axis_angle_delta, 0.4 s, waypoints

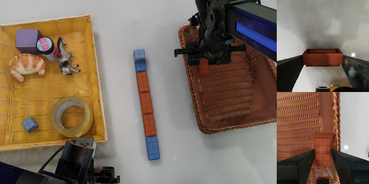R 428 -255 95, -2 0 -100, 19 98 0, 31. L 214 96 30, 4 -18 -98, 27 95 -17, 63. Camera 210 -22 802, 25 -6 -97, -24 -97 0

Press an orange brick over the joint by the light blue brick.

right position: 1.3 6.6 0.6; rotation: 0.03 -0.35 0.94 1.9; gripper: 0.0
left position: 1.1 -0.4 0.2; rotation: -0.45 -0.68 -0.57 15.5; gripper: 2.2
